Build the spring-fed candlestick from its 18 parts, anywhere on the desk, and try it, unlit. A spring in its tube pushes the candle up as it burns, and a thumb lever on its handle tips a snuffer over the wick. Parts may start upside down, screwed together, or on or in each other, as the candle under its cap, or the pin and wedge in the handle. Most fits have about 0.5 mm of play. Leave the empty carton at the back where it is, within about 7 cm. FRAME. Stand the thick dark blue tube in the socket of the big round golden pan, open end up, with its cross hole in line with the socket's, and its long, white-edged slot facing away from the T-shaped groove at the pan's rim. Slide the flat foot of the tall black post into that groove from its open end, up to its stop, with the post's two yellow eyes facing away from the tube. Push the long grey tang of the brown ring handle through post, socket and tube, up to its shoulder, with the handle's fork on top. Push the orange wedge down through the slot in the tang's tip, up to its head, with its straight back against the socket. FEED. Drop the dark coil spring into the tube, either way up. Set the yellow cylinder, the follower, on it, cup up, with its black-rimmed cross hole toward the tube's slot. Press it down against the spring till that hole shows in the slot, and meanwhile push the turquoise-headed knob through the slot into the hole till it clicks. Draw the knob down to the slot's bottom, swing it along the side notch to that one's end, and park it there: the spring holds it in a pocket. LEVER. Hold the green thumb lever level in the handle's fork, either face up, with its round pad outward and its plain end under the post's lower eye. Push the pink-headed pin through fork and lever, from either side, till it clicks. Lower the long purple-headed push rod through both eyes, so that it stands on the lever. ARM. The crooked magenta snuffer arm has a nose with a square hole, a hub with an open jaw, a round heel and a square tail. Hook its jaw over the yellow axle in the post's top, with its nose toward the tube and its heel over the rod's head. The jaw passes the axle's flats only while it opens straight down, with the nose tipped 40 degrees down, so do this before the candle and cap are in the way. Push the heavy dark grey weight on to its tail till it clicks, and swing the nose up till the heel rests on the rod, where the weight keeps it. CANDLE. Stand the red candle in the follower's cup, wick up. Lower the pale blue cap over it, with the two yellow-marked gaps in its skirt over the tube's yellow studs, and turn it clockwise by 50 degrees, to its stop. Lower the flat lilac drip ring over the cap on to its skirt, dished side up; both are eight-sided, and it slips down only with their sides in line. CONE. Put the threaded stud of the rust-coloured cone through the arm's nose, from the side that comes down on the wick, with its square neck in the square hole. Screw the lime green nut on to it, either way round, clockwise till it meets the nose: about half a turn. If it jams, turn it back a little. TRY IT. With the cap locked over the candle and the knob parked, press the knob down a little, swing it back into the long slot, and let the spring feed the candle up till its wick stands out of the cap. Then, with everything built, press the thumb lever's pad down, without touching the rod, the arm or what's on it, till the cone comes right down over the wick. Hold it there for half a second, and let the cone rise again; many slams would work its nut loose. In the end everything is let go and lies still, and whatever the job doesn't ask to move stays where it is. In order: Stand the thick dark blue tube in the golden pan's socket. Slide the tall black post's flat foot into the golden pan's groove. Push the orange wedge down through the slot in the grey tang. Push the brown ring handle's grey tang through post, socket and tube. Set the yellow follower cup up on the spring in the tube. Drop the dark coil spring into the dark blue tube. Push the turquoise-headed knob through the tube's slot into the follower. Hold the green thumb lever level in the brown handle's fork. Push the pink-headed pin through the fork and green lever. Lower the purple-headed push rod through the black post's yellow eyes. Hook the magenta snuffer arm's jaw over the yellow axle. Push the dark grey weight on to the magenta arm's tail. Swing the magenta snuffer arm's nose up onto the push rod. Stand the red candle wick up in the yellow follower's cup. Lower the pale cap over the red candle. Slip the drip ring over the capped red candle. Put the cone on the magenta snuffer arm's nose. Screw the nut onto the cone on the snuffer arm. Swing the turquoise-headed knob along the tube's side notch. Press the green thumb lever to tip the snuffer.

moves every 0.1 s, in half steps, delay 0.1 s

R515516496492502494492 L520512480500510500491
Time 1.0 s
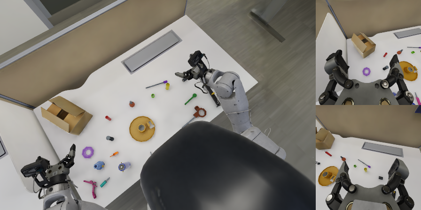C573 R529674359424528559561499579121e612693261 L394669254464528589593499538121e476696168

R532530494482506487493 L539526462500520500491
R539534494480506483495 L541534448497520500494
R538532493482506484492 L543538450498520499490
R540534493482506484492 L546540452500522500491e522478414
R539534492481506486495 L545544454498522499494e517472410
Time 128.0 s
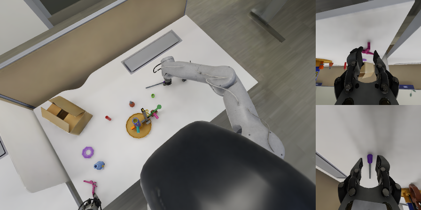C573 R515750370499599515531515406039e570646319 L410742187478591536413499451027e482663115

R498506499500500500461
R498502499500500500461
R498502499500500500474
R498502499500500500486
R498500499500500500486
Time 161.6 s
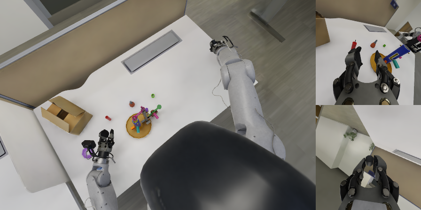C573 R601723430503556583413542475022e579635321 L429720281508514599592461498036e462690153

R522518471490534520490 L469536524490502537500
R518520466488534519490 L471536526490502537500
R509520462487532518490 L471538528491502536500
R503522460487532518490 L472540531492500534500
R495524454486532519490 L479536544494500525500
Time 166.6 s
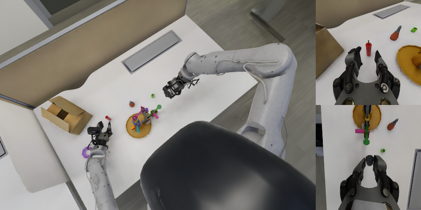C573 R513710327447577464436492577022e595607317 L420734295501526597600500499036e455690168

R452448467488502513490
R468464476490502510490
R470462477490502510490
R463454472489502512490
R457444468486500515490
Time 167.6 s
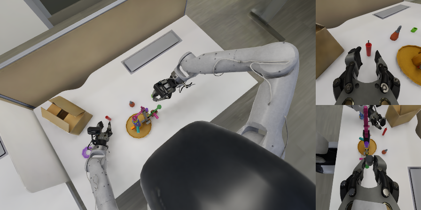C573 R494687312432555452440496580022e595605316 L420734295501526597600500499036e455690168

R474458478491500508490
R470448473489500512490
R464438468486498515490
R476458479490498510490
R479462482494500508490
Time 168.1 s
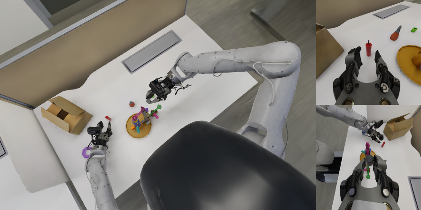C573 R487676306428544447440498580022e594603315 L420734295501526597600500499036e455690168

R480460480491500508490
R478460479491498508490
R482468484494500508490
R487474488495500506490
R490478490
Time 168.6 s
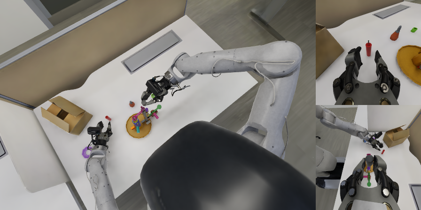C573 R483668302425535444440499580022e594603315 L420734295501526597600500499036e455690168

R490480493498500503490
R494488495
R494494495498500503490
R490494493496500505490
R490496490495500504490
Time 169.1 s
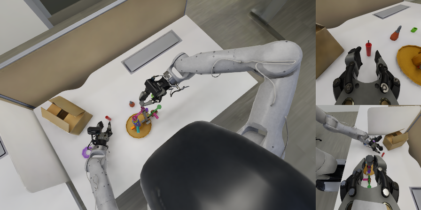C573 R481665300424532443440499580022e593602315 L420734295501526597600500499036e455690168

R488498489495500504490
R492498491
R496498495
R498498499
hold
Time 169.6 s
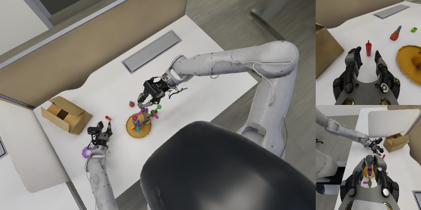C573 R479665298424529442440501580022e592604316 L420734295501526597600500499036e455690168

hold
R500502503496496502490
R504506505493492502490
R502514507
R500516503
R500516500
R499516502
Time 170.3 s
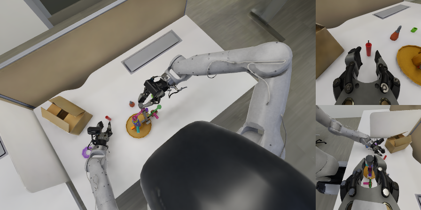C573 R480667298426527439437502578022e590606317 L420734295501526597600500499036e455690168

R500516503
R500516503
R502516501
R500516500e490498500
R499516502e487498500
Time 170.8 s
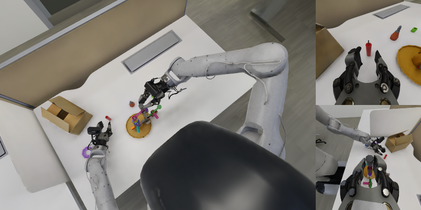C573 R480670298425526439437502578022e589608318 L420734295501526597600500499036e455690168

R503520502
R505524504
R503520502
R504518501
R500500500500500500490
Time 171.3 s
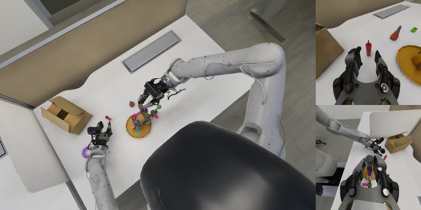C573 R479671299425524439437502578022e588608318 L420734295501526597600500499036e455690168

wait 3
R500502500501502496490
R500500500504506491490
R500506500505504494490
R503512500
R502518501
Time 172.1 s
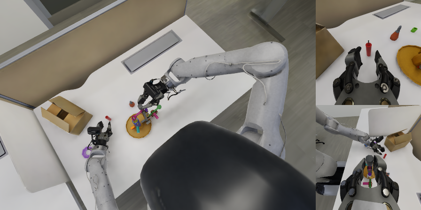C573 R479671298424527441439502579022e588606317 L420734295501526597600500499036e455690168

R502522501
R503522502
R504518501
R503512502
R502508501
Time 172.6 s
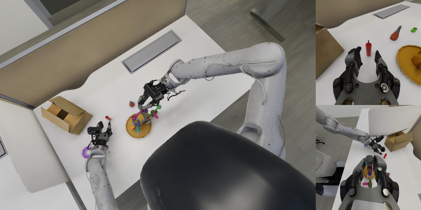C573 R479673298424527441439502579022e587607318 L420734295501526597600500499036e455690168

R502508501
R502508501
R502508501
R503508502
R503508502
R503508502501500498514
R503508502501500498514
R502506501501500498511
hold
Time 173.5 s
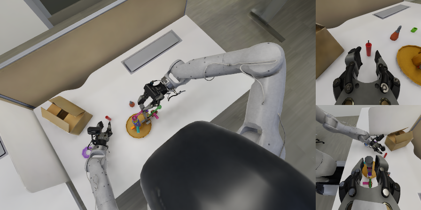C573 R479674298424528441439503579034e587608318 L420734295501526597600500499036e455690168

hold
hold
hold
R497500500505502494500
R496500499510504487500
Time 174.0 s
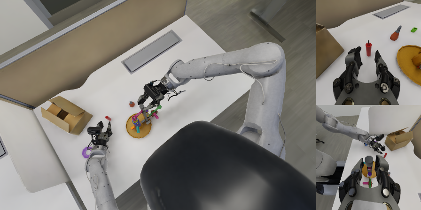C573 R479675299424531442440503580034e587606317 L420734295501526597600500499036e455690168

R495498494512504484500
R494498491514502485500
R498498493518500479500
R501498496520498473500
R500496497522498471500
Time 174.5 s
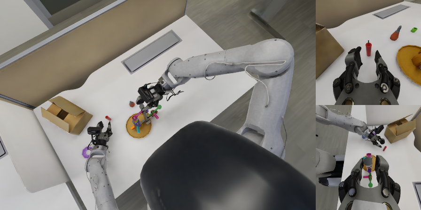C573 R478675299431551450443502582034e583596313 L420734295501526597600500499036e455690168

R500498497523498470500
R501500496523496470500e465452466
R501500496523496470500e465458466
R498498496522498471500
R500496497522496471500
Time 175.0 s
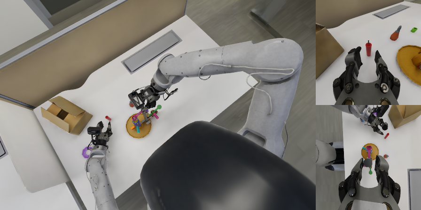C573 R479676299449577462443503582034e574583304 L420734295501526597600500499036e455690168

R501498498523496470500
R500500500523498470500
R501500498523498470500e450478460
R500500500524496468500e452488464
R495498496522496471500
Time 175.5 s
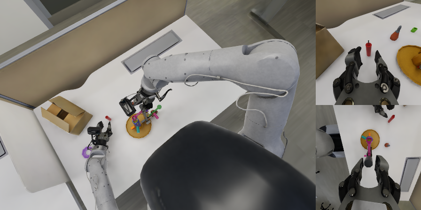C573 R480676300474594478443503582034e560576292 L420734295501526597600500499036e455690168

R496500495522496471500
R500500497523496470500
R498500499523496470500e448506469
R497500498513498482500e473510492
R493502492
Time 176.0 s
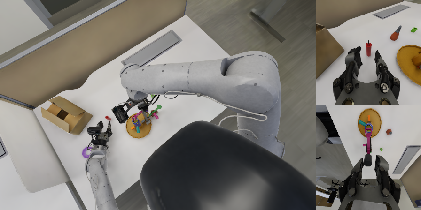C573 R480676300497600495442502581034e549575284 L420734295501526597600500499036e455690168

hold
hold
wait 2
R507498500499500504500
R513492502497500508500
R512496501498500506500
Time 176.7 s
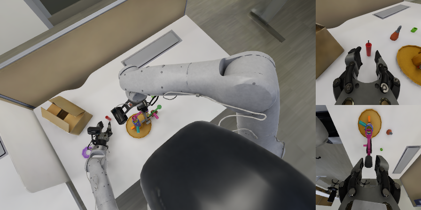C573 R481676299495600494442502581034e550575285 L420734295501526597600500499036e455690168

R504504501e516506519
R503504500500500500473e507508518
R501502498497500500473
R500500500498500499483
R500500500500500500484
